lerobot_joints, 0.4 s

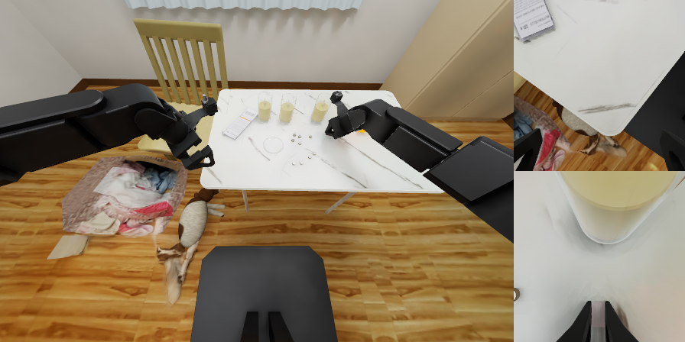R joints -42 40 53 -80 -56 -4 57, 648 -244 13, 43 21 -88, 43 -90 0, 11. L joints 63 -55 -80 118 71 7 -67, 484 171 121, 19 -28 -94, -82 -57 0, 99. Torso joints 120. Base. Camera 218 24 468, 50 0 -87, 0 -100 0
{"right_j1.pos": -41.8, "right_j2.pos": 39.7, "right_j3.pos": 52.8, "right_j4.pos": -79.9, "right_j5.pos": -55.7, "right_j6.pos": -4.1, "right_j7.pos": 56.7, "right_grip.pos": 11, "left_j1.pos": 62.7, "left_j2.pos": -54.6, "left_j3.pos": -79.5, "left_j4.pos": 118.2, "left_j5.pos": 70.9, "left_j6.pos": 7.2, "left_j7.pos": -67.0, "left_grip.pos": 99, "t1.pos": 120.0, "forward.pos": 0.0, "left.pos": 0.0, "turn_left.pos": 0.0}

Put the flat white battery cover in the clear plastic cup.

{"right_j1.pos": -41.8, "right_j2.pos": 39.9, "right_j3.pos": 52.5, "right_j4.pos": -80.6, "right_j5.pos": -56.4, "right_j6.pos": -5.5, "right_j7.pos": 59.6, "right_grip.pos": 8, "left_j1.pos": 62.7, "left_j2.pos": -54.6, "left_j3.pos": -79.5, "left_j4.pos": 118.2, "left_j5.pos": 70.9, "left_j6.pos": 7.2, "left_j7.pos": -67.0, "left_grip.pos": 99, "t1.pos": 120.0, "forward.pos": 0.0, "left.pos": 0.0, "turn_left.pos": 0.0}
